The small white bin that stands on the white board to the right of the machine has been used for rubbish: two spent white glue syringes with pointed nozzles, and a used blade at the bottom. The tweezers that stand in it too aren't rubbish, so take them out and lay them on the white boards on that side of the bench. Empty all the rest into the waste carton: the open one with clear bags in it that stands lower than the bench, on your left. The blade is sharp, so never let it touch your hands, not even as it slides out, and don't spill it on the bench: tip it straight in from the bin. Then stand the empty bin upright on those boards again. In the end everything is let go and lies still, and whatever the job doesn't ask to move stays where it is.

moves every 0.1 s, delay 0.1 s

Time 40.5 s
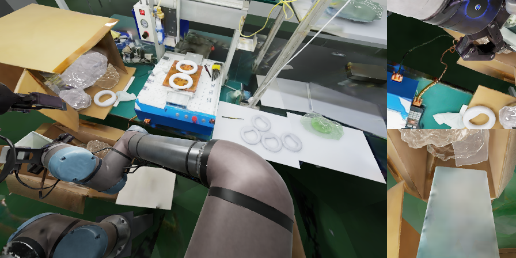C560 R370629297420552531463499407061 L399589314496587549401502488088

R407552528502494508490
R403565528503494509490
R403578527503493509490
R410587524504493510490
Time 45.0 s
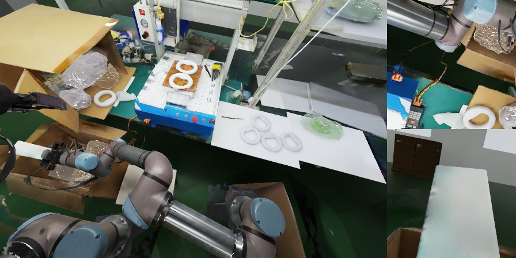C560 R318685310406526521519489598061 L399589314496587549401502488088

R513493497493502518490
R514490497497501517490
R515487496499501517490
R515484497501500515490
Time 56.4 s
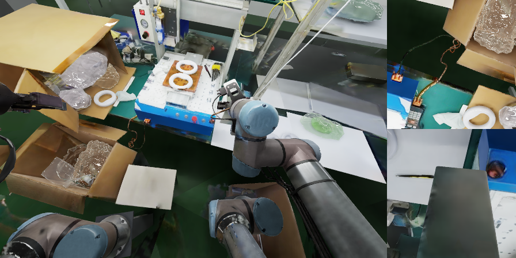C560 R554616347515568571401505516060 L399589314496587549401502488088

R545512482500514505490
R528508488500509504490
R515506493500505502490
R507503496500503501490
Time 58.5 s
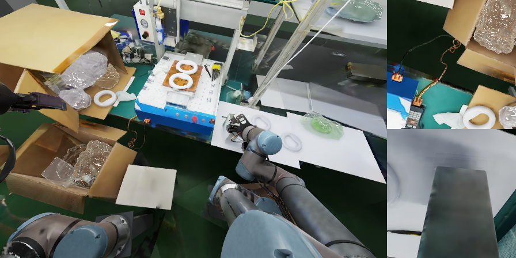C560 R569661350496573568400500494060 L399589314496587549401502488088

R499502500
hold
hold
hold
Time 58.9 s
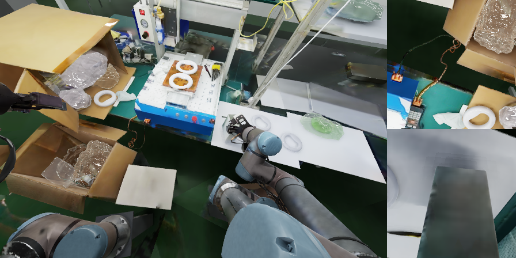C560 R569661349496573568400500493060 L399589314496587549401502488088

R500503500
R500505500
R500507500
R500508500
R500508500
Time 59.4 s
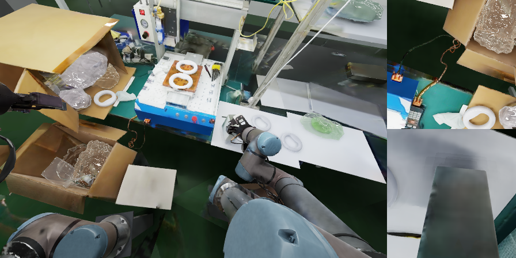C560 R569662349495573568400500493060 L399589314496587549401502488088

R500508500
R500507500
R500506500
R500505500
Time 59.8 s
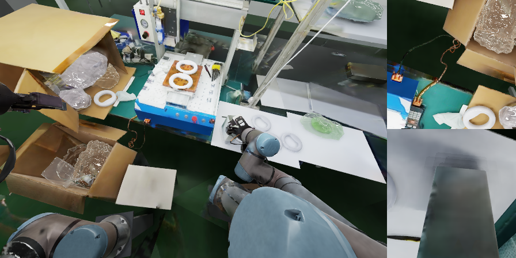C560 R569664349495573568400500493060 L399589314496587549401502488088

R500505500
R500505500
R500504500
R500504500
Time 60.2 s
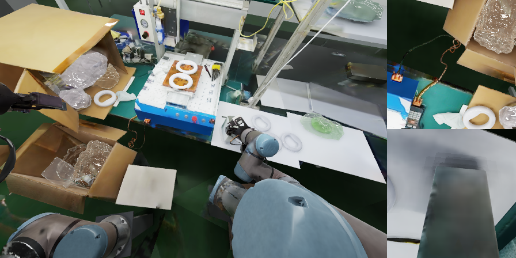C560 R569665349495573568400500493060 L399589314496587549401502488088

R500504500
R500504500
R500504500
R500504500
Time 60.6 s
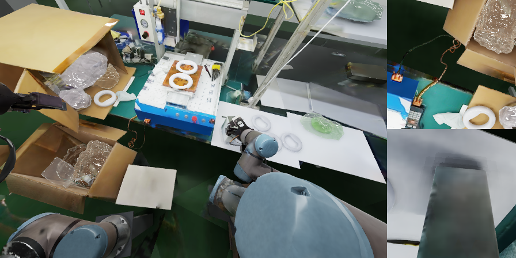C560 R569666349495573568400500493060 L399589314496587549401502488088

R500504500
R500504500
R500504500
R500503500
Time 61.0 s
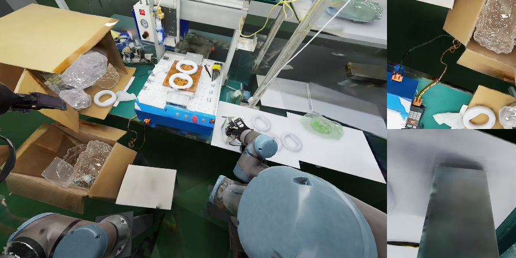C560 R569667349495573568400500493060 L399589314496587549401502488088

hold
hold
hold
hold
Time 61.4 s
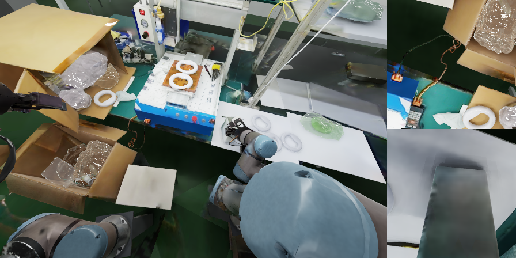C560 R569668350496573568400500493060 L399589314496587549401502488088

hold
R500500500500501501527
R500500500500501501527
R500500500500501501527
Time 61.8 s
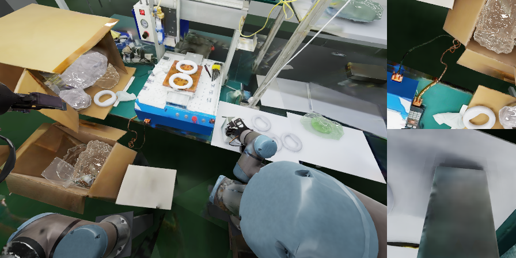C560 R569668350496573568400500493060 L399589314496587549401502488088

R500500500500500500527
R500495497498500500527
R501489494496500500514
R501484492494500499500
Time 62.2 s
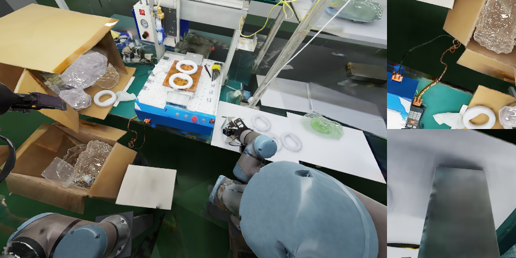C560 R569668349495573568400500494087 L399589314496587549401502488088

R502480491493500499500
R501478490493500499500
R501477489493500499500
R501476489493500499500
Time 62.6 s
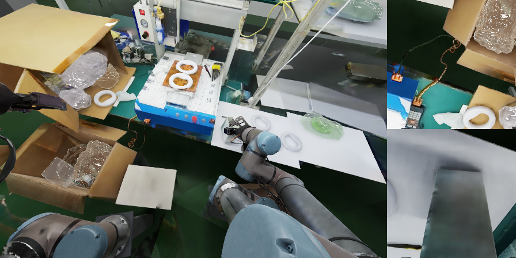C560 R569663347496577563400500494087 L399589314496587549401502488088

R501476489493500499500
R501476489492499499500
R501476489492499499500
R501476489492499499500
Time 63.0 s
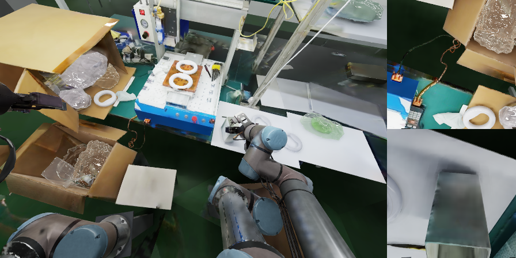C560 R569659345496581559400500494087 L399589314496587549401502488088

R501476489492500499500
R500476489493500499500
R500476489493500499500
R500480491494500499500
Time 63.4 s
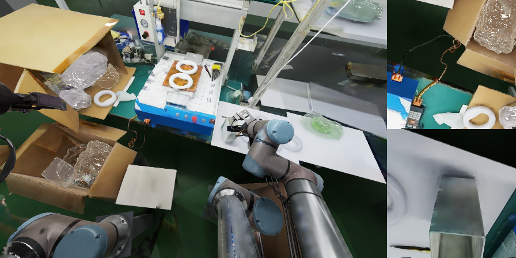C560 R569653342496584553400500494087 L399589314496587549401502488088

R500486494496500500500
R500491496
R500494498
R501496499
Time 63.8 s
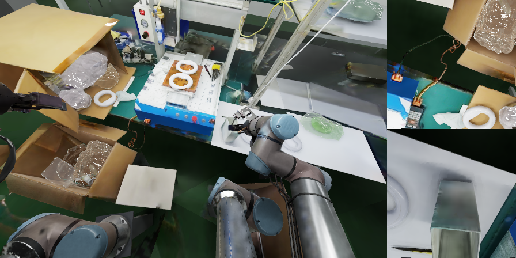C560 R569650340496587550400500494087 L399589314496587549401502488088

R501497500
R501498500
hold
hold
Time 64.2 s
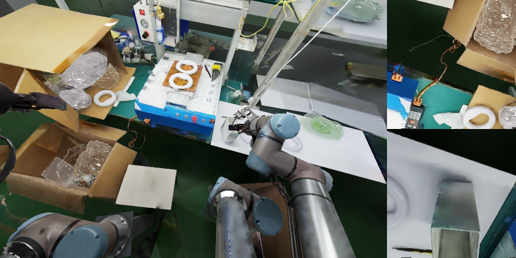C560 R569649340496587550400499494087 L399589314496587549401502488088

hold
hold
hold
hold
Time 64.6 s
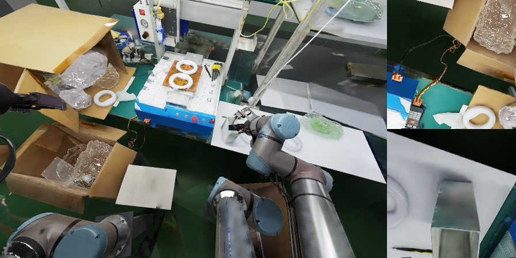C560 R569649340496587550400499494087 L399589314496587549401502488088

hold
hold
hold
hold
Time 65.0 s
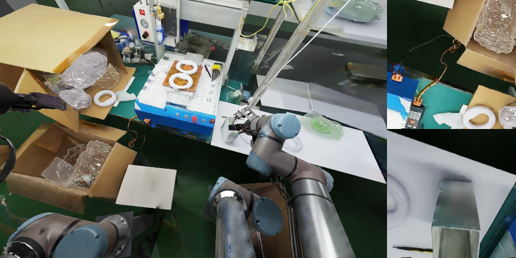C560 R570649340496587550400500494087 L399589314496587549401502488088

hold
hold
hold
hold
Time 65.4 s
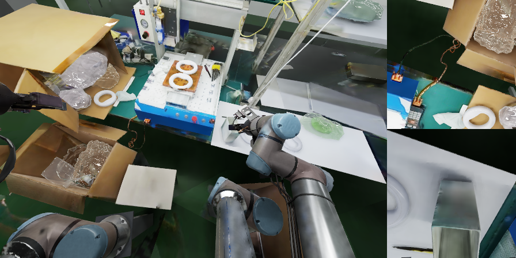C560 R570649340496587550400500494087 L399589314496587549401502488088

done
